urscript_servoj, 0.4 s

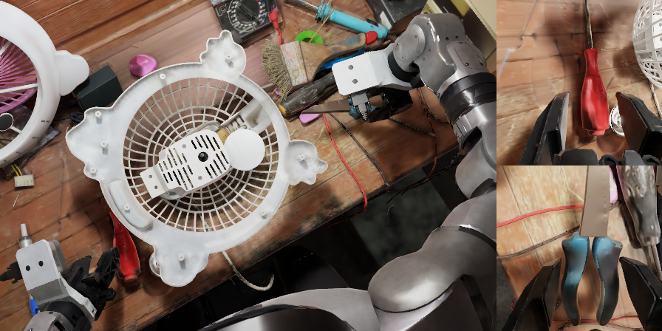R joints -42 -59 39 40 0 -5 72, 269 -274 56, 1 26 -97, 99 -12 -2, 51. L joints 20 36 11 -37 -66 57 10, 191 157 62, 59 -36 -72, -12 -92 36, 40. Camera 67 -11 778, 23 -9 -97, -36 -93 0
servoj([-0.7325, -1.0356, 0.6798, 0.6946, 0.0018, -0.0875, 1.2631]) # right
rq_move(95) # right
servoj([0.3415, 0.6335, 0.1955, -0.6402, -1.1604, 0.9945, 0.1667]) # left
rq_move(128) # left

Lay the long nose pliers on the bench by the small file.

servoj([-0.7281, -1.0279, 0.7421, 0.7773, -0.1097, -0.2070, 1.2078]) # right
rq_move(145) # right
servoj([0.3469, 0.6358, 0.2011, -0.6371, -1.1588, 0.9937, 0.1653]) # left
rq_move(130) # left
